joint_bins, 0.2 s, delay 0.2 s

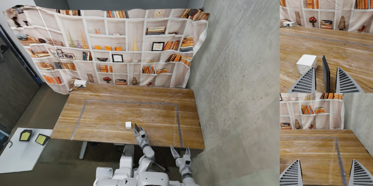R joints -128 4 8 -162 5 -17 7, 332 -256 205, 92 1 -39, 0 -100 -1, 119. L joints 68 -11 32 -107 -1 24 52, 531 84 83, 85 32 -42, 35 -94 -1, 50. Camera -69 68 1366, 63 0 -78, 3 -100 2

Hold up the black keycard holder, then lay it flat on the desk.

128 125 128 128 130 128 125 252 128 128 128 128 128 128 128 0
